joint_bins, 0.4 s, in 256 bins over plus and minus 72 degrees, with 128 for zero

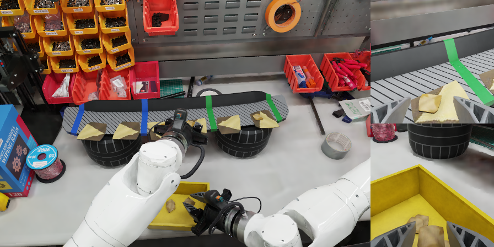R joints -1 -65 -19 -133 101 -1 -66, 367 155 77, 67 58 -46, 66 -75 0, 28. L joints 32 -25 -42 -121 -98 41 31, 557 129 195, 80 -38 -46, -43 -90 0, 39. Camera -2 226 849, 65 -10 -76, -15 -99 0

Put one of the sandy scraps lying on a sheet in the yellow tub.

133 144 128 118 130 132 134 124 127 124 135 147 155 126 90 123
